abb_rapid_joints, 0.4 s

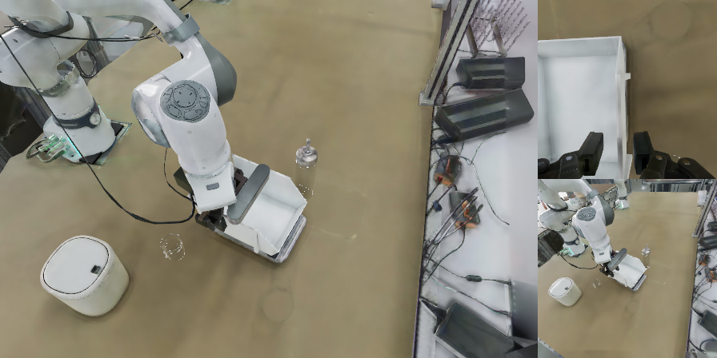R joints -10 15 -13 -116 13 130 -19, 552 -204 142, 2 11 -99, -18 -98 -11, 32. Camera 779 -587 836, -20 58 -79, 95 31 -1
MoveAbsJ [-10.1,15.1,-13.2,-116.2,12.8,129.5,-19.3], vmax, fine, tool0;
g_MoveTo 31.9;

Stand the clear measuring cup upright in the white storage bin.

MoveAbsJ [-12.4,6.6,-14.9,-123.2,7.0,128.2,-33.3], vmax, fine, tool0;
g_MoveTo 63.8;
